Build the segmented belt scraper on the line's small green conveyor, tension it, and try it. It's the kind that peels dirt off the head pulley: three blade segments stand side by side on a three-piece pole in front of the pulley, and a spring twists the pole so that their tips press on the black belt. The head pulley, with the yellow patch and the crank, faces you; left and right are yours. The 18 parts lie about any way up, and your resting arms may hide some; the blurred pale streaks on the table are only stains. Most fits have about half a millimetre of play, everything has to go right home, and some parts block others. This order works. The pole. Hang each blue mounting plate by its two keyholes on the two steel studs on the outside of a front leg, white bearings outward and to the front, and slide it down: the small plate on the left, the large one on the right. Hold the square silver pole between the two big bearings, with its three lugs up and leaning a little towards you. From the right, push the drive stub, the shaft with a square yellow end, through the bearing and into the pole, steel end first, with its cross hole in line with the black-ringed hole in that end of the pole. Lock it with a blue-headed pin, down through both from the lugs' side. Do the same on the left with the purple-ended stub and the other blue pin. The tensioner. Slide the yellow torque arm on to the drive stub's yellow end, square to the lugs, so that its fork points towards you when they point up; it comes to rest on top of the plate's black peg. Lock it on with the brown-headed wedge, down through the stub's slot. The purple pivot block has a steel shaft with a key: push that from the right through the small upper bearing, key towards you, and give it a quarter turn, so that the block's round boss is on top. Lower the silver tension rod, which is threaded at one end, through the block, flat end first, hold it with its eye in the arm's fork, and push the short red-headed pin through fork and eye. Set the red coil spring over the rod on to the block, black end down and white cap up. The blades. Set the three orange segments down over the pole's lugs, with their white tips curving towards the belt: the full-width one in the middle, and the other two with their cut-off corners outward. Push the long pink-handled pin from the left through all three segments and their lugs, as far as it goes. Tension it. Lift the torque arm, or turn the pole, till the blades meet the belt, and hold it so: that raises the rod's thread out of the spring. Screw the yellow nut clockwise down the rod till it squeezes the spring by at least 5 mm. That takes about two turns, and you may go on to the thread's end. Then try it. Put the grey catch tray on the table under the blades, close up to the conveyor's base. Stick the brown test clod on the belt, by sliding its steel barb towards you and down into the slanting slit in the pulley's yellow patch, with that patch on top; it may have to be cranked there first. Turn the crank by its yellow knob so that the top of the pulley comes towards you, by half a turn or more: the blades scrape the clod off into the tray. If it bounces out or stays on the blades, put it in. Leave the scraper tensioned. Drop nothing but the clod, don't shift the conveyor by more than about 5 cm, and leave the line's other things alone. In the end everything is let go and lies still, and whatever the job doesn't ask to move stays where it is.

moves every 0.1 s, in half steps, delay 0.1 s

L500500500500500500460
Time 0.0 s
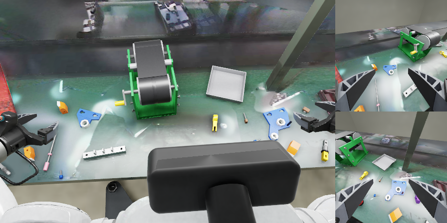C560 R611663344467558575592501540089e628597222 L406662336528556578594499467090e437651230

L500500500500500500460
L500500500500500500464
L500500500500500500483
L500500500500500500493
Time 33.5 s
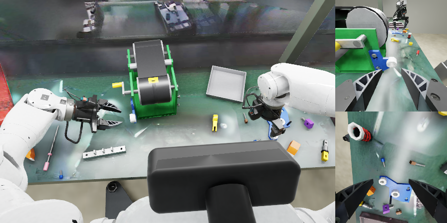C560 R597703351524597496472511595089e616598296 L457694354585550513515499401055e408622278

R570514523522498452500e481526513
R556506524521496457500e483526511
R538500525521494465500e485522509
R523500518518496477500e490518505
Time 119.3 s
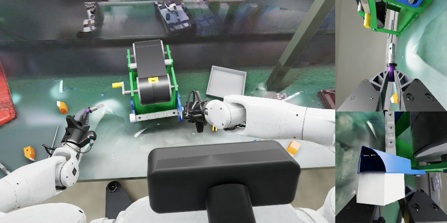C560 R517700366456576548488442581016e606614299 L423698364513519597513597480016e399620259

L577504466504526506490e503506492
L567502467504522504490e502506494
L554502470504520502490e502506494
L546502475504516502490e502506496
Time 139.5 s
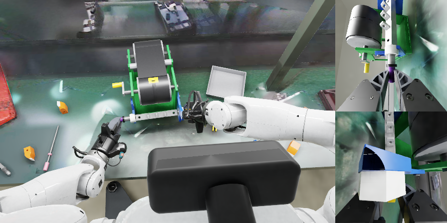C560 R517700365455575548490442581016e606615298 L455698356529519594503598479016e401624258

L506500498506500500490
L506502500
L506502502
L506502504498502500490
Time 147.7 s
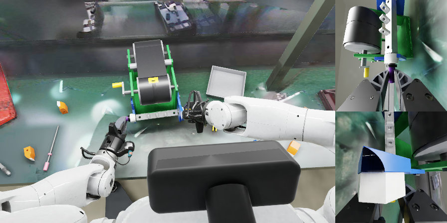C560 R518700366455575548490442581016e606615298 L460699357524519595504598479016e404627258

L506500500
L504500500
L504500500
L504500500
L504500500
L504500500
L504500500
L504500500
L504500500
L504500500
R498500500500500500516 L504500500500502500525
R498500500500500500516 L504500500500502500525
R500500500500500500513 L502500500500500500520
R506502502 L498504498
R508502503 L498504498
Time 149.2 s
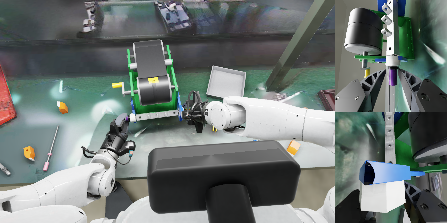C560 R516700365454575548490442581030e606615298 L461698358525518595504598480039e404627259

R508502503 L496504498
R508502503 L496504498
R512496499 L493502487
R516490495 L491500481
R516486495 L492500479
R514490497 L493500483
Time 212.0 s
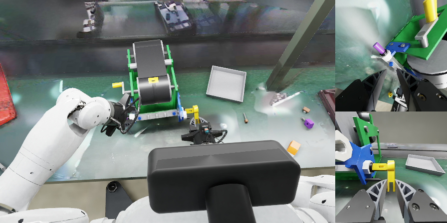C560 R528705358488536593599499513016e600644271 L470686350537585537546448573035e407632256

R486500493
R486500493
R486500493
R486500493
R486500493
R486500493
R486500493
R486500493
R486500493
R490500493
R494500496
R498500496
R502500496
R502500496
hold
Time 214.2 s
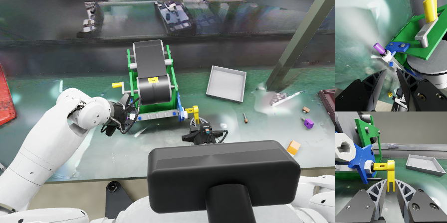C560 R528705357486534593599500514016e600643270 L470686350537585537546448573035e407632256

R502504500
hold
hold
R500500502498500498490
hold
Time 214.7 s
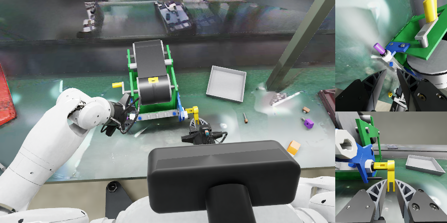C560 R528706357487534593599500514016e600644270 L470686350537585537546448573035e407632256

R498500502
R498500500498500500490
hold
R498500500
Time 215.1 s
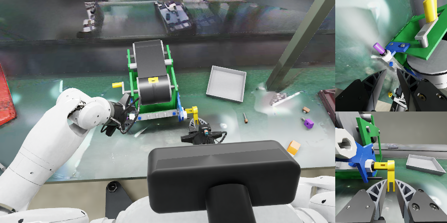C560 R527705357487535593599500514016e599644270 L470686350537585537546448573035e407632256

R498500500502502500490
R498500500504502500490
R498502500
R498502502504500500490
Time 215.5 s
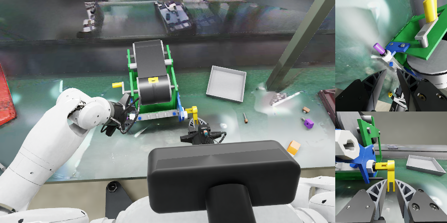C560 R527705357487533593599500513016e599645270 L470686350537585537546448573035e407632256

R496502502
R496502500
R496502500498500500490
R498502498496500498490
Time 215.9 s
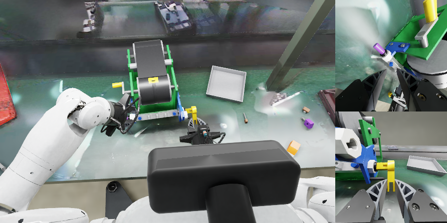C560 R526706357487532594599500514016e598645270 L470686350537585537546448573035e407632256

R496500498
R498498498496500500490
hold
R502498500496500500490
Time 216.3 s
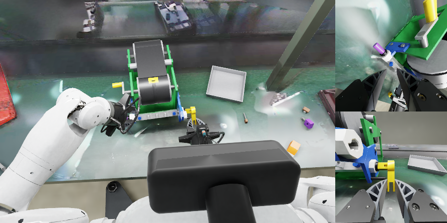C560 R525705357487534593599500514016e598645270 L470686350537585537546448573035e407632256

R502500500500500498490
R502502502504500500490
hold
hold
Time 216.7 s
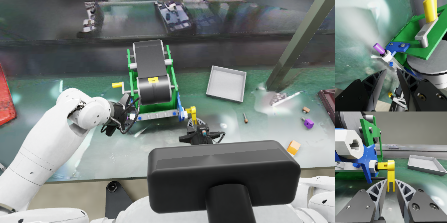C560 R526705357487533593599500514016e598645270 L470686350537585537546448573035e407632256

hold
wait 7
R500496498488500497490
R498492494474500496490
R500490494470500496490
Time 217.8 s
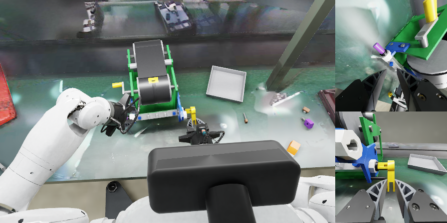C560 R525705356487539591599500514016e599644271 L470686350537585537546448573035e407632256

R500490494472500496490
R498490494478500496490
R494492496482500499490
R488496497490500499490
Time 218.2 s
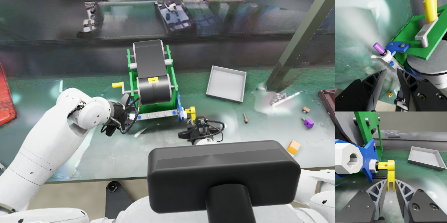C560 R525704355489555583599499514016e601642273 L470686350537585537546448573035e407632256

R484498499
R482500499
R486500499
R488500499
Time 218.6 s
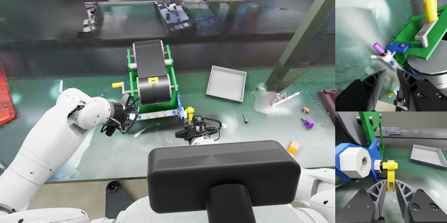C560 R522703354489557581599500514016e599643274 L470686350537585537546448573035e407632256

R488500499
R488500499
R488500499
R494500500
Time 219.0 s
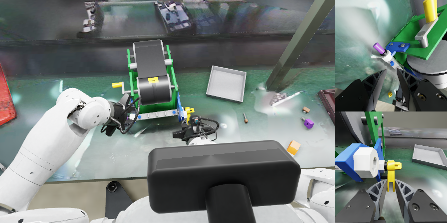C560 R520703354489557581599500513016e597644274 L470686350537585537546448573035e407632256

hold
hold
hold
R498500500500500500525
R498500500500500500525
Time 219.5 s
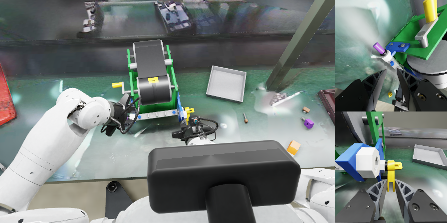C560 R520703354489557581599500513018e597644274 L470686350537585537546448573035e407632256

R498498500500500500520
hold
hold
hold
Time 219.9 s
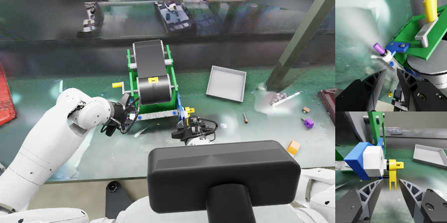C560 R519704354489558581599499514039e597644274 L470686350537585537546448573035e407632256

hold
R503490490
R504484480
R509474457
R511464441
R505476460
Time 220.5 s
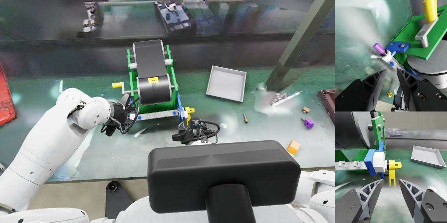C560 R520699348490557581599500513039e599643273 L470686350537585537546448573035e407632256

R503494486
R506502498
R504502498
hold
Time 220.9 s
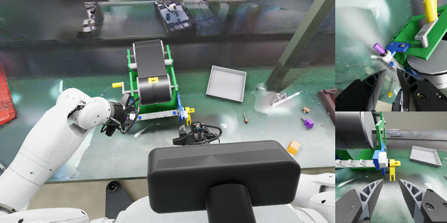C560 R520697345489557581599500514039e601643271 L470686350537585537546448573035e407632256

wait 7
R506502504e502500496
R517506509498502502500e507500488
R535514519496502502500e514500477
R556524526492504501500e519498465
R578532530492506499500e523496456
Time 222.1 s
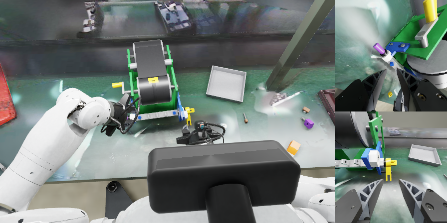C560 R525699347489559580599501513039e603642267 L470686350537585537546448573035e407632256

R596534531490508499500e526492450
R614538527488508499500e528488444
R629534522488508499500e530482442
R637532513488506497500e532478444
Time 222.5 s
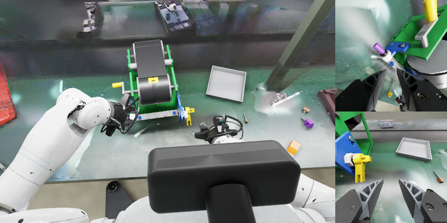C560 R543706352491565575599502510039e608641257 L470686350537585537546448573035e407632256

R638526507490506497500e530476448
R634520502490506495500e528474454
R621514497490504495500e523474462
R603506496492504497500e520476469
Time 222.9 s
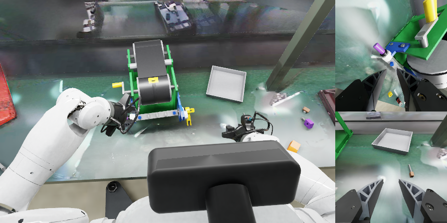C560 R569711352494571570600501507039e614636247 L470686350537585537546448573035e407632256

R579502494494504498500e516480477
R546500496e509488487
R518500499e504496494
R506500500
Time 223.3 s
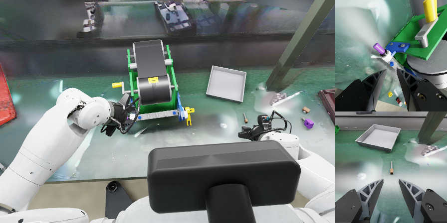C560 R582712351496573568600500505039e617633243 L470686350537585537546448573035e407632256

hold
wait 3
R500508520500502500493
R497512536500502500493
R493510538
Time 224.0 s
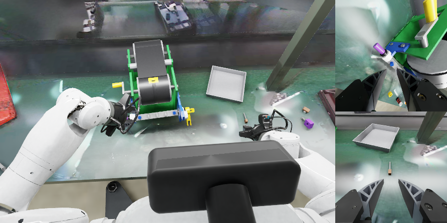C560 R583712354497573568600500504035e616634244 L470686350537585537546448573035e407632256

R494512528
R494512522
R492512519
R495508516
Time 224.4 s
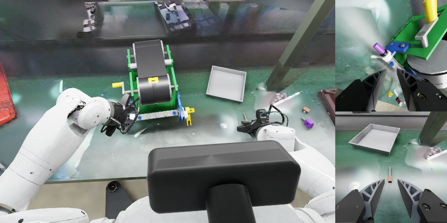C560 R582715359497573568600500504033e613637249 L470686350537585537546448573035e407632256

R495508512
R495508510
R493510510
R495510510
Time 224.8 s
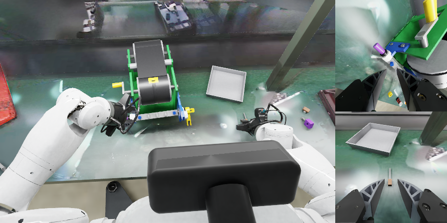C560 R582716361497573568600500504033e612638251 L470686350537585537546448573035e407632256

R495508510
R495504508
R494502504
R494500502
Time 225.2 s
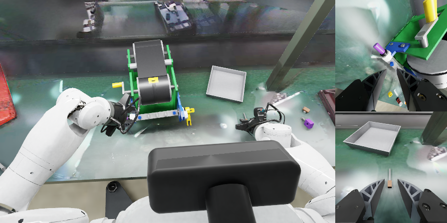C560 R582718362497573568600500504033e611639252 L470686350537585537546448573035e407632256

R494500502
R494500502
R494500502
R496498502
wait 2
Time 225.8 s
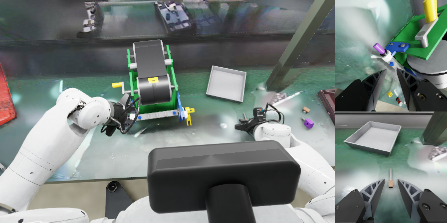C560 R582718362497573568600500504033e611639252 L470686350537585537546448573035e407632256

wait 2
R498498502500502500467
R500500502500502500467
R498500500500500502481
R500500500500500502492
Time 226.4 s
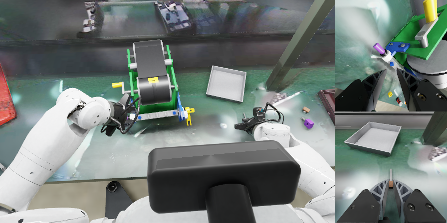C560 R581718363497573568600500504008e610640252 L470686350537585537546448573035e407632256

R502500500500500500492
R504500500500502500492
R504500500
R504500500
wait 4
R500482498
R500462500
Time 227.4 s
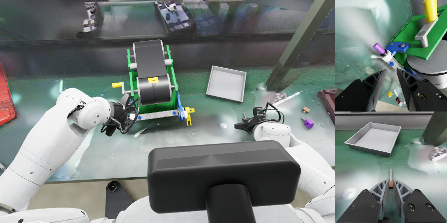C560 R581717363497573568600501503009e611639252 L470686350537585537546448573035e407632256

R500446502
R500446502
R500468500
R502488502
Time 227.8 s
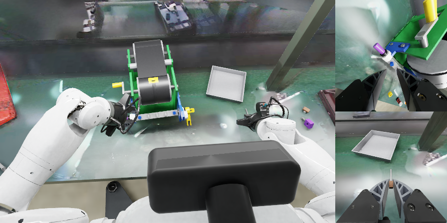C560 R581708363497573568600501503009e613637250 L470686350537585537546448573035e407632256

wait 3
Re502498500
R500500500498502504492e500500502
R498500502497508510492e498502502
R500498506497514514492e494506504
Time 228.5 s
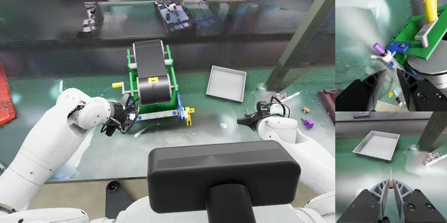C560 R581708362497574567600503502009e613637250 L470686350537585537546448573035e407632256

R498498506497518518492e492508505
R496500506494522522492e490510505
R494500506492526523492e487512507
R490500505490528527492e485514509
